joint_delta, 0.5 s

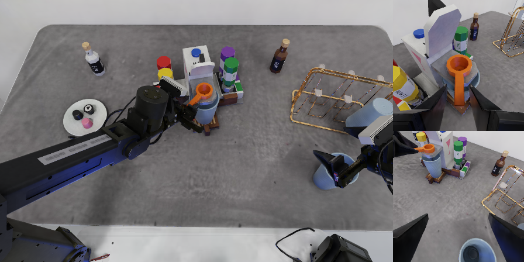R joints -29 50 53 -60 -46 -51, 233 -289 223, 64 46 -62, 58 -81 0, 90. L joints -37 90 53 10 0 1, 375 26 160, 70 -52 -49, -60 -80 0, 34. Camera -1 -3 726, 46 2 -89, 2 -100 -1

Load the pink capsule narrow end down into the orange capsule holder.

R500500500500500500501 L563357488265473470501
